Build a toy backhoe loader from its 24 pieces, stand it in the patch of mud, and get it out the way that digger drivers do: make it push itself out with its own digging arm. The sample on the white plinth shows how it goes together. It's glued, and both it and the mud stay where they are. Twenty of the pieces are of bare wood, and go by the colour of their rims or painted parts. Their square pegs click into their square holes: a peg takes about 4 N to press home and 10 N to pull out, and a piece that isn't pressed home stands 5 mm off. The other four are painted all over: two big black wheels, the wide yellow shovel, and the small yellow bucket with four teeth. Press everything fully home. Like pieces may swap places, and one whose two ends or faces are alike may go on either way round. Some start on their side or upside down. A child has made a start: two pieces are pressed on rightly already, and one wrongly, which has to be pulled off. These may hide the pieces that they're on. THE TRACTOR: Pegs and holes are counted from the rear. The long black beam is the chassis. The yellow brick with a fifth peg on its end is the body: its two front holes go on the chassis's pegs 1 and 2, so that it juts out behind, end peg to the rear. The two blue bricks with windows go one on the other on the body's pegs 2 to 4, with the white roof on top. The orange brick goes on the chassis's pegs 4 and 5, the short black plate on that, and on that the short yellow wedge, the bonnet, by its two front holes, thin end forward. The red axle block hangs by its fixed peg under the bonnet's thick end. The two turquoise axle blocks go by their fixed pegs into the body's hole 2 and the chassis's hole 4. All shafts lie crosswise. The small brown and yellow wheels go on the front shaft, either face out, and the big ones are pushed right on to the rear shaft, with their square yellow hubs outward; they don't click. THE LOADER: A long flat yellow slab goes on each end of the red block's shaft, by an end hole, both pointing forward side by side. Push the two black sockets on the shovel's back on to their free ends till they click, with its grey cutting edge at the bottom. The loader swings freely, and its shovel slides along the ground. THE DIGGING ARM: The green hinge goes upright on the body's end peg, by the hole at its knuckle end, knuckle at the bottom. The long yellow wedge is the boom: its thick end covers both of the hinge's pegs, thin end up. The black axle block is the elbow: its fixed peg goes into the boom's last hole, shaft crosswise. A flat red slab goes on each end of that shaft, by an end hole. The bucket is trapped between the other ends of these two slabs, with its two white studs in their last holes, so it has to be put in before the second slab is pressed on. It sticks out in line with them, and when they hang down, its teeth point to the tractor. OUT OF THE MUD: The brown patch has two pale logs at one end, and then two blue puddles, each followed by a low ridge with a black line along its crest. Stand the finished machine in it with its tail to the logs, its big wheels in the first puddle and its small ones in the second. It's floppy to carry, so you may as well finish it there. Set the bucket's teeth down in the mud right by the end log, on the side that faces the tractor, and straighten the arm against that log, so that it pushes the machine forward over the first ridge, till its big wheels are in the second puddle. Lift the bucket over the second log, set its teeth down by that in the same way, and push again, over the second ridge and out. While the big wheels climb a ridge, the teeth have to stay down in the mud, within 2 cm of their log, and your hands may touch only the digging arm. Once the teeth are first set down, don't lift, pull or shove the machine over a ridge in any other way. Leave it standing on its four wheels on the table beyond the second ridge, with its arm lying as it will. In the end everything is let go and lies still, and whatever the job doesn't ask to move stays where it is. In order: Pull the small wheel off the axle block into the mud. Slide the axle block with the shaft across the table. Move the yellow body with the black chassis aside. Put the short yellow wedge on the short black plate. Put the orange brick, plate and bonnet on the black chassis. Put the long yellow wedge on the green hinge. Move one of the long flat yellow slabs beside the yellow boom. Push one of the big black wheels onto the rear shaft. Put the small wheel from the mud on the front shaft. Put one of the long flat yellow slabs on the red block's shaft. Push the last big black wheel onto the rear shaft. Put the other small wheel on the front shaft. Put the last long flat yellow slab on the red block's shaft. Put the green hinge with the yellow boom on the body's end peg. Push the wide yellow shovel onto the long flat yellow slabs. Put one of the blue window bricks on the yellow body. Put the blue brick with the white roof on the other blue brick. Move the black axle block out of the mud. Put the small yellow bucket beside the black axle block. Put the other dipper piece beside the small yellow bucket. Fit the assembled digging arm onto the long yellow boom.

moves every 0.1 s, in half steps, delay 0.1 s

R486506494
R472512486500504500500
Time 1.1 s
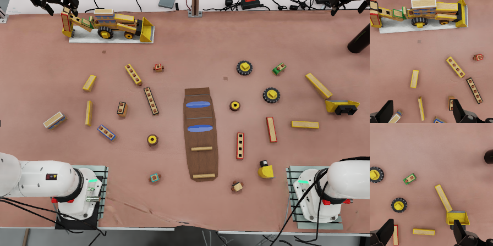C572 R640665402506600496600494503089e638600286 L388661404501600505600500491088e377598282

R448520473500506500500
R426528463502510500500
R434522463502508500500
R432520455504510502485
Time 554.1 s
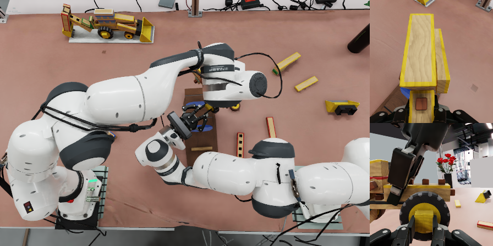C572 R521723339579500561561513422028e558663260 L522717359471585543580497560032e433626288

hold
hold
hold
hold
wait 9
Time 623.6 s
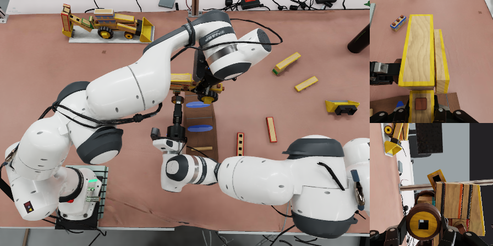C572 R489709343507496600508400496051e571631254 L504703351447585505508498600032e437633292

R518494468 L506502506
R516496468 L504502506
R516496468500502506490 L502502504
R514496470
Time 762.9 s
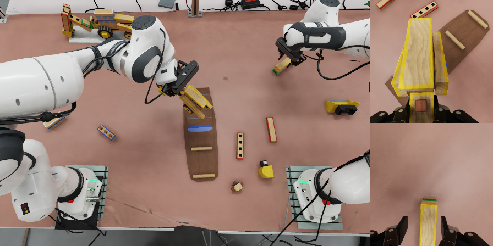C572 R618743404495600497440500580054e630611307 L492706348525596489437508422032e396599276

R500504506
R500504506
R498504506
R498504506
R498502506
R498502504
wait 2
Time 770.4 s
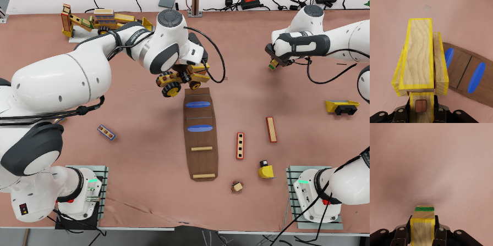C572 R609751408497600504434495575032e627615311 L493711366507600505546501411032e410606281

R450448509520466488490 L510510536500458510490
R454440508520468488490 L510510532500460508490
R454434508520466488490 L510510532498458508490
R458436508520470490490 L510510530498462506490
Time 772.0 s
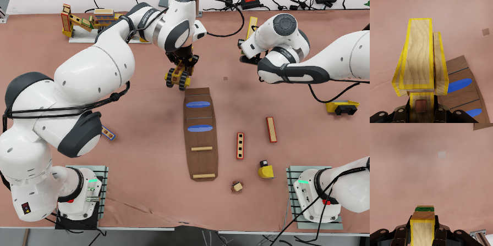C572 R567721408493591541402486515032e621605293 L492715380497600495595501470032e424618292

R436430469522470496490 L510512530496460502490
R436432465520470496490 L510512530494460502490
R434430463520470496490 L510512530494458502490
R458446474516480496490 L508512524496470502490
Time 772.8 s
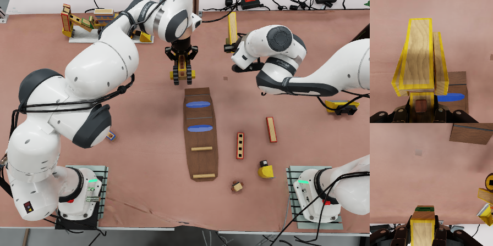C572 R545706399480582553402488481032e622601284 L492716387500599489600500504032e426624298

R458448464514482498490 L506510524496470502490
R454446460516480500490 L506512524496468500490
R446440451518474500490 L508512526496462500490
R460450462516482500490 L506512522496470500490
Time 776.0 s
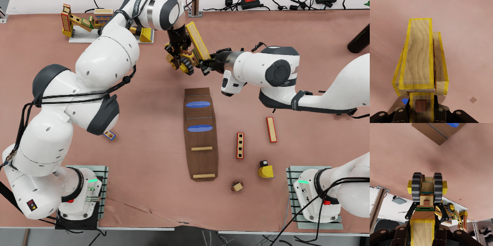C572 R514686373453567558423500437032e625598275 L492720399513598483578501562032e427633307

L498498496
R500498496 L498498496
R500498496
R502498496
R502498496
R504498498
R504498498
R504498498
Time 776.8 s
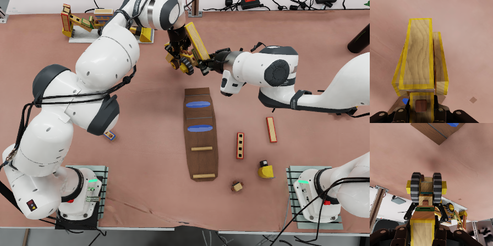C572 R513686373453567557423500436032e625598275 L492720399512598483578501562032e427633307

R504498498
R504498498
R504498498
R504498498
R502498498
R502498498
R502498498
R504498498
hold
R504502498
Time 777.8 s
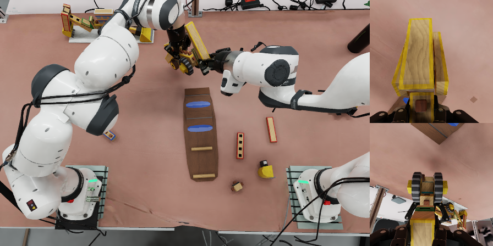C572 R513685373453567558423500436032e625598275 L492720399513598483578501562032e427633307

R504504498
R502504498
hold
hold
hold
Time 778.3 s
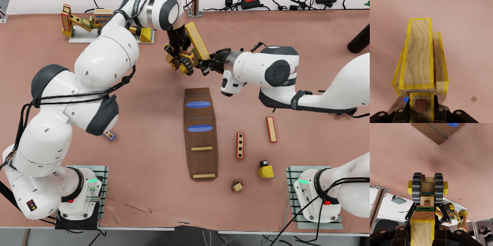C572 R514686373453567557423500436032e625598275 L492720398512598483578501562032e427632307

hold
R498504502
R496510506
R492520510
R488528516
R484532520
R480530522
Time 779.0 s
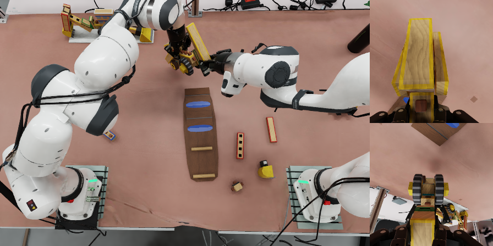C572 R515687373453567558422500437032e625598275 L492720398512598483578501562032e427632307

R474528524
R470524526
R470522526
R470520524
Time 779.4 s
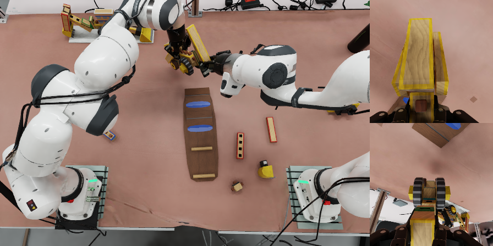C572 R515690374454567558422501437032e624599277 L492720399513598483578501562032e427632307

R472518524
R472516522
R474514520
R476512516
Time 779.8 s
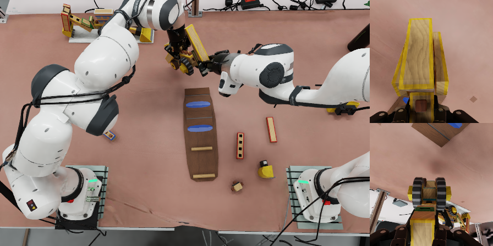C572 R513691375454567558422501438032e622599279 L492720398513598483578501562032e427632307

R478512514
R478510514
R480510514
R480510512
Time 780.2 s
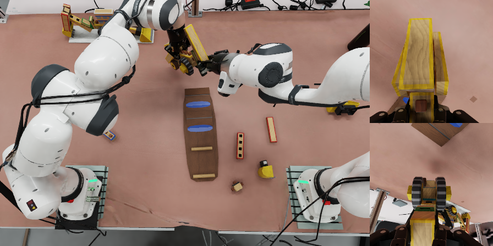C572 R513692376454567558422501437032e621600279 L492720398513598483578501562032e427632307

R484508510
R490504504
hold
hold
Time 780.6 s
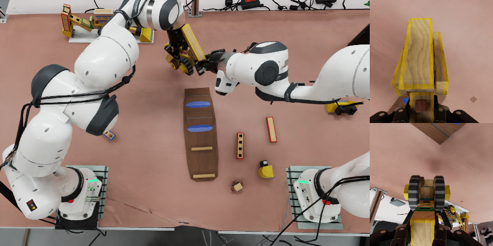C572 R510693378453567557423500437032e619601282 L492720399513598483578500562032e427632307

R504498498
R504496496
R504496496
R504496496
R504496496
R504496496
R504496496
R504496496
R504496496
R504496496
R504498498
R504498498
R504500498
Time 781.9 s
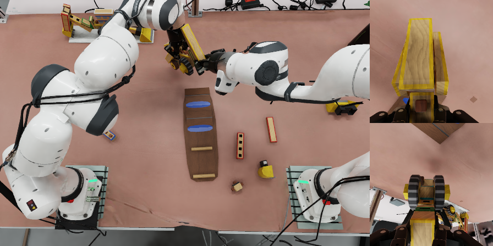C572 R510693378453567557423500436032e619601282 L492720399513598483578500562032e427632307

R504504498
R504506498
R502506500
hold
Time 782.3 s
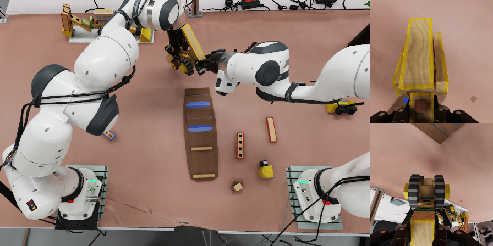C572 R510692377453567557423500436032e619601281 L492720398513598483579501562032e427632307

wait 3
R500500504
R500498504
R498500504
R498500504
R496500504
R496502506
R496502506
R494502506
R494504506
R492504508
R492504508
R492506508
R490506510
R490506510
R490508510
R488508510
R488508512
R486510512
R486510512
R486510512
R484510514
R484510514
R484510514
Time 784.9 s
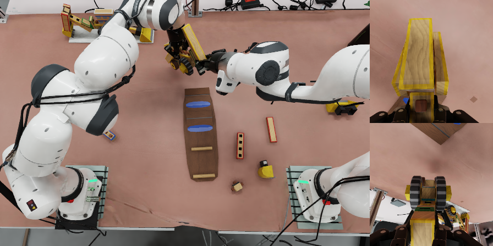C572 R511693378453567557423500437032e619601282 L492720399512598483578501562032e427632307

R488508512 L504500498
R490506508 L508498496
R492506508 L510498494
R492504508 L510496494
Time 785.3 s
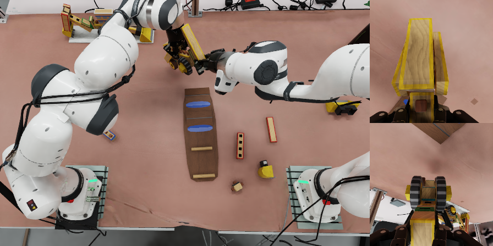C572 R510694378453567557423500437032e618601282 L491720399512598483578501562032e426633307

R492504508 L510496494
R492504506 L510496494
R492504506 L510496494
R492504506 L512496494
R494502504 L510496494
R496500502 L510496492
R496498500 L510496492
R498496498 L510496492
R500494496 L510496492
R502492494 L510496492
R504490492 L510496492
R504488490 L510496492
R502486490 L510496492
R498484490 L510496492
R500484490 L510496492
R500486490 L510496492
R498488490 L510498492
R498488490 L508498492
R498490492 L508498492
R496490492 L508498492
R496492494 L508498492
R496492494 L508498492
R494494496 L508498492
R494494496 L508498492
R494496498 L508498492
R492496498 L508498492
R492498500 L508498492
R492498500 L508498492
R490500500 L508498492
R490500502 L508498492
R490502502 L508498492
R488502504 L508498492
R488504504 L508498492
R488504506 L508498492
R488504506 L508498492
R488504506 L508498492
R488504506 L508498492
R488504506 L508498492
R488504506 L508498492
R488504506 L508496492
R488504506 L508496492
R488504506 L508496492
R492500502 L508496492
R496496498 L508496492
R508484486 L508496492
R518472474 L508496492
R524460468 L508496492
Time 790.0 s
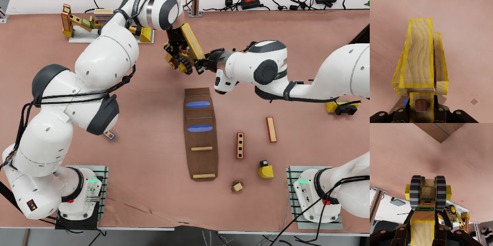C572 R510693379453567558423500437032e619601282 L491720400512598484578501562032e427633307

R528452460 L508498492
R530456460
R532466460 L492502504
R532480466 L488502508
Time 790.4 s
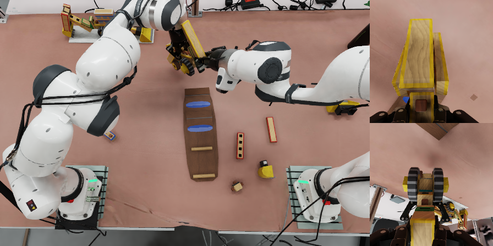C572 R510688377452566558423499436032e621600280 L494720398512598483580501561032e427633307

R528490472 L488502508
R524494476 L490502504
R522496480 L496502500
R520496480
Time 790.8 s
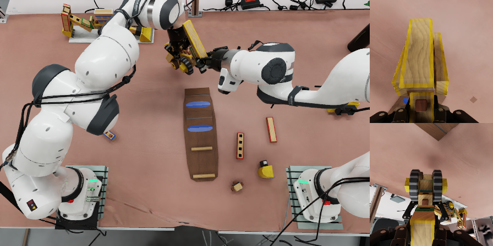C572 R511686376452566558423499436032e623599277 L492720399512598483579501562032e427633307

R520496480 L502500496
R520494482 L504500496
R516492486 L502500496
R512494494 L502500498
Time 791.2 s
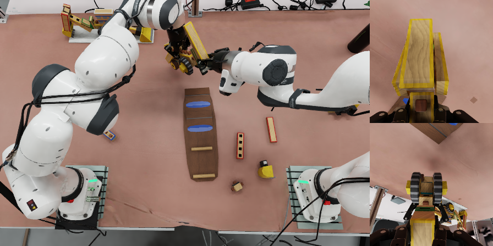C572 R512686374453567557423500436032e624599276 L492720399512598483578501562032e427633307

R506498500
hold
R496502506
R494502508
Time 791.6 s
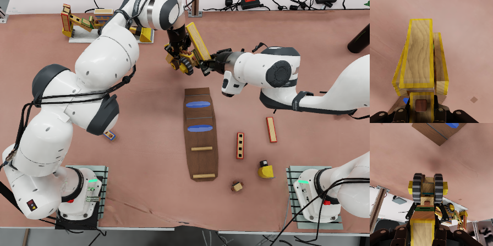C572 R514685372453567558423501437032e626598274 L492720399512598483578501562032e427633307

R494502506
R494502506
R494502506
R494502506
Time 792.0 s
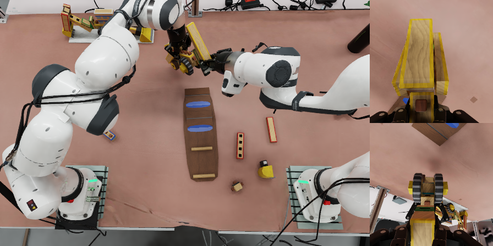C572 R515685373453567558423500437032e626598274 L492720399512598483578501562032e427633307

R494502506
R494502504
R492502504
R492500504
R494500502
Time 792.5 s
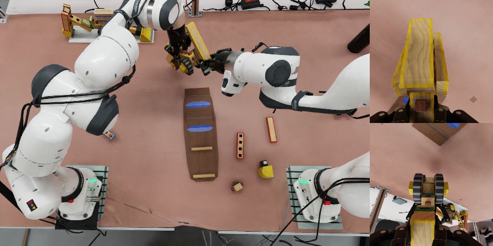C572 R514686373453567558423501437032e625598274 L492720399513598483578501562032e427633307

hold
hold
hold
hold
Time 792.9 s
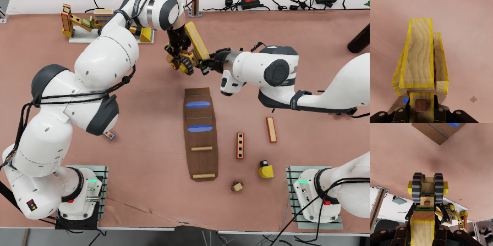C572 R514686373453567558423501437032e625598275 L492720399513598483578501562032e427633307

R498504502
R496508504
R490516510
R486522514
R484524516
R484522514
R486518514
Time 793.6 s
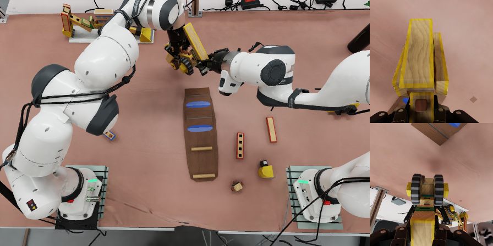C572 R512689375454568557423501436032e623599277 L492720399513598483578501562032e427633307

R488514514
R492510512
R494508512
R494508512
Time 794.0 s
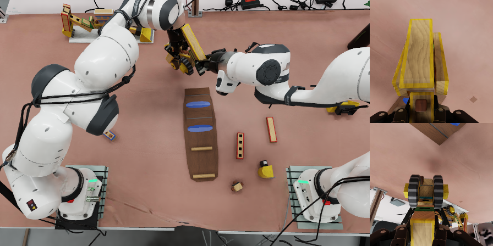C572 R510691376454568557423501436032e620600280 L492720399513598483578501562032e427633307

R496506510
R496504508
R498502504
hold
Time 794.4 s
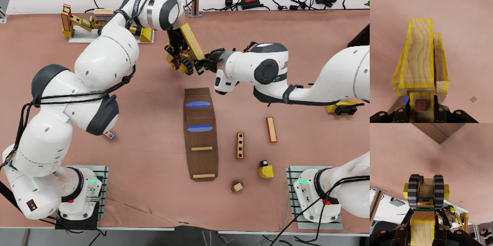C572 R510692377453568557423501436032e619601281 L492720399513598483578501562032e427633307

hold
hold
hold
hold
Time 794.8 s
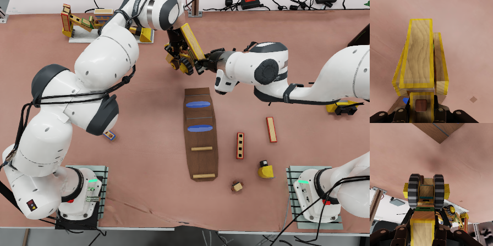C572 R510692378453567557423501436032e619601281 L492720399513598483578501562032e427633307

hold
R496502498
R496502498
hold
